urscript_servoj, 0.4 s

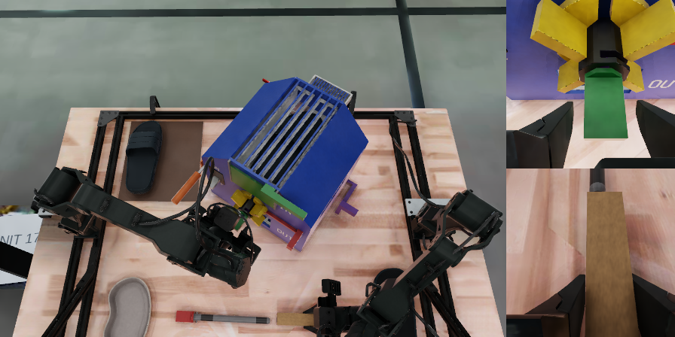R joints 50 110 50 1 33 41, -237 -130 17, 3 70 -71, 100 -3 1, 28. L joints -21 108 87 -55 -45 -70, -34 45 160, 60 -41 -69, -58 -82 -2, 44. Camera -299 -2 1020, 43 1 -90, 1 -100 -1
servoj([0.8807, 1.9115, 0.8725, 0.0159, 0.5816, 0.7234]) # right
rq_move(166) # right
servoj([-0.3625, 1.8808, 1.5189, -0.9657, -0.7813, -1.2231]) # left
rq_move(115) # left

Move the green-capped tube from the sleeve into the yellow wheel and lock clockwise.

rq_move(216) # right
servoj([-0.3852, 1.8771, 1.5499, -1.0264, -0.7852, -1.2516]) # left
rq_move(113) # left
